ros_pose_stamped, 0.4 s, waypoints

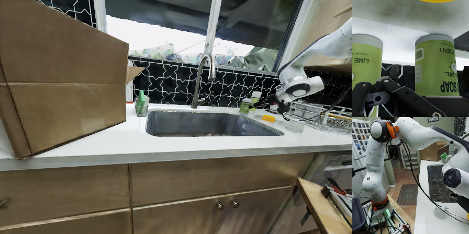R 594 415 310, 33 72 -61, -91 42 1, 88. Camera -426 471 460, 81 49 -33, 54 -83 10
pose: {position: {x: 0.5941, y: 0.4153, z: 0.3097}, orientation: {x: -0.482, y: 0.756, z: 0.241, w: 0.371}}
gripper: {position: 0.0878}

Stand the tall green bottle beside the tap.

pose: {position: {x: 0.6258, y: 0.3449, z: 0.3474}, orientation: {x: -0.490, y: 0.744, z: 0.250, w: 0.379}}
gripper: {position: 0.0876}
